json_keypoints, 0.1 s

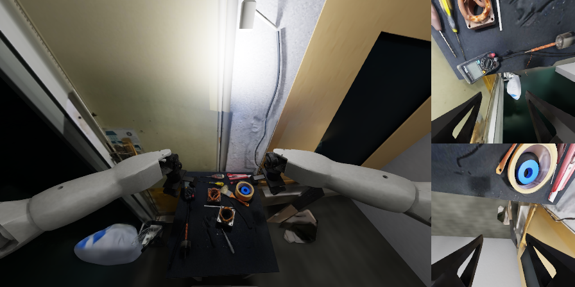R 508 -222 166, 1 -18 -98, 99 12 -1, 80. L 491 244 172, 2 1 -100, -98 19 -2, 80. Base. Camera 155 60 751, 76 0 -65, 0 -100 0
{"right": {"points": [506.9, -200.3, 284.1, 458.7, -227.5, 166.5, 557.6, -216.0, 165.5]}, "left": {"points": [489.2, 243.4, 291.5, 442.6, 253.7, 170.7, 540.3, 234.4, 172.4]}, "base": [0.0, 0.0, 0.000]}

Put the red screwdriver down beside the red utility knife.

{"right": {"points": [504.8, -198.9, 285.5, 456.6, -226.2, 167.9, 556.1, -214.0, 167.0]}, "left": {"points": [489.5, 243.6, 291.7, 442.7, 254.0, 170.9, 540.6, 234.6, 172.5]}}
